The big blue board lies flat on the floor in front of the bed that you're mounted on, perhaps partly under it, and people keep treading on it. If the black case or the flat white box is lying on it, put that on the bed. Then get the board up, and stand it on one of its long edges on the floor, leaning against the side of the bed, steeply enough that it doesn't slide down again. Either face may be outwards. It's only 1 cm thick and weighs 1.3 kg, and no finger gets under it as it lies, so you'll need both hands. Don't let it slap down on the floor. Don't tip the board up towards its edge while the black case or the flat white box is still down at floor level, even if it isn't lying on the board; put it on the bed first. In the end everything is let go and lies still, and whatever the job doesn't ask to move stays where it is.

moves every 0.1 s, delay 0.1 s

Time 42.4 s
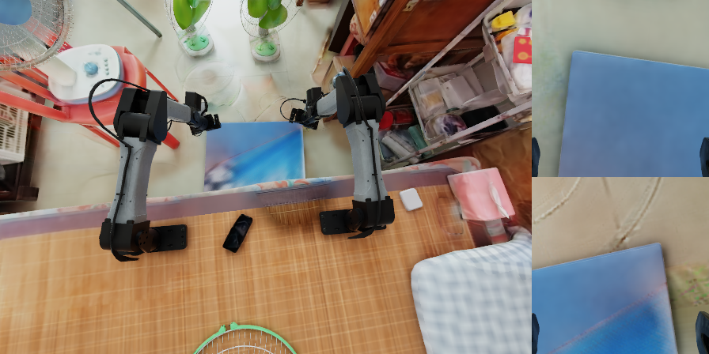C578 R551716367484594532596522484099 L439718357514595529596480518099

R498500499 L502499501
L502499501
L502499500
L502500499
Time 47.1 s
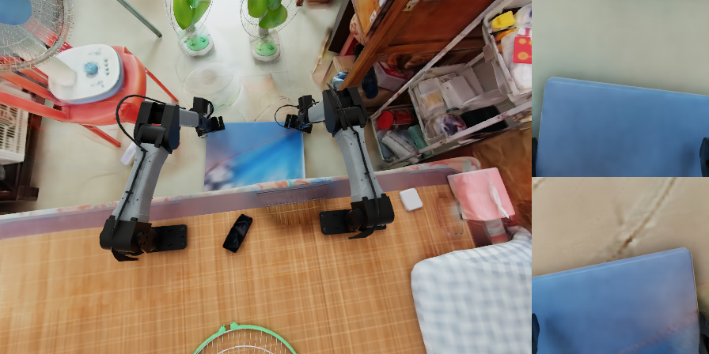C578 R548729368488594532597518485098 L441729362512594533596481519098

R487498499 L517496501
R487495502 L517493504
R487492504499500503500 L516490506501502497500
R487492504499499503500 L516490506501502497500
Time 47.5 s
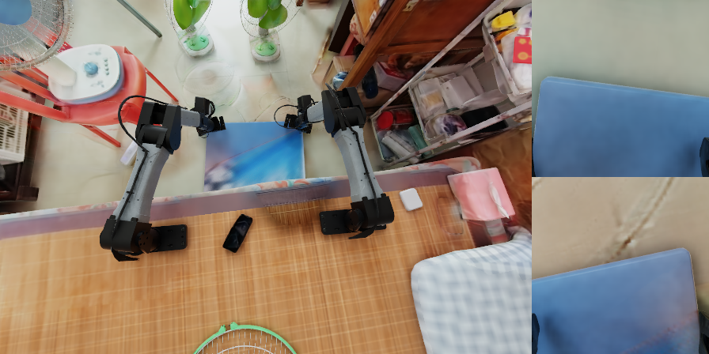C578 R548729368489594531597516484098 L441729362511594532596482521098

R487492504500499503500 L516490506501502497500
R487493504500499503500 L516490506501502497500
R487493504500499503500 L516490506501502497500
R487493504501499503500 L516490506501502497500
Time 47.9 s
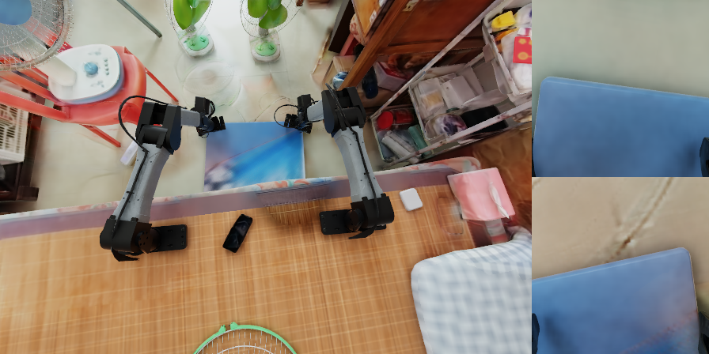C578 R548729368490595530597516483098 L441729362510594532596482521098

R487493504501499504500 L516490506501502497500
R487493504501499504500 L516490506501502497500
R488493504501499503500 L515491505502503496500
R488493504501499503500 L515491505502503496500
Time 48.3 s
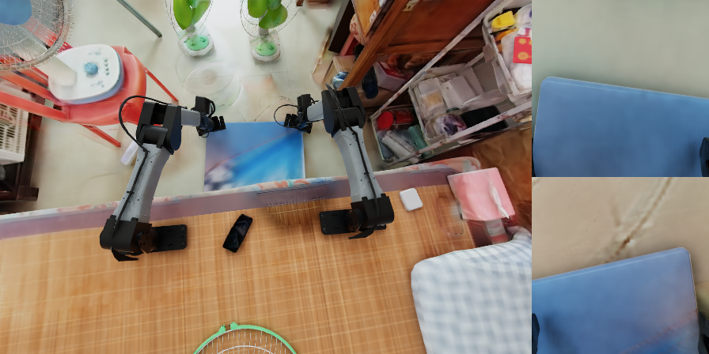C578 R548729368490595530597516483098 L441729362510594532596483521098

R488493504501499503500 L515491505502503496500
R488493503501498503500 L514491505502503496500
R489493503501498503500 L514492505502503496500
R489494504501498503500 L514492505502502496500
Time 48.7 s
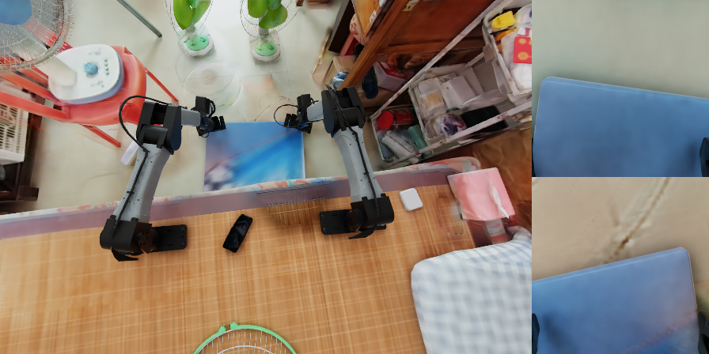C578 R548729368490595530597516482098 L441729362510594532596483521098

R489493504501498503500 L514492505502502496500
R489494503501498503500 L513492505502502496500
R489494503501498503500 L514492505502502496500
R489494503501498503500 L514492505502503496500
R489494503501498503500 L514492505502503496500
R489494503501498503500 L514492505502502496500
R489494504501498503500 L513492505502502496500
R489494503501498503500 L513492505502502496500
R478489503502495509500 L525486506503506491500
R466485502503492514500 L535481508505509486500
R461483503503491515500 L541479509505510485500
R456481503502490517500 L546476510504511483500
R456477505501490517500 L545472512504511484500
R457473507501490517500 L545468513503511483500
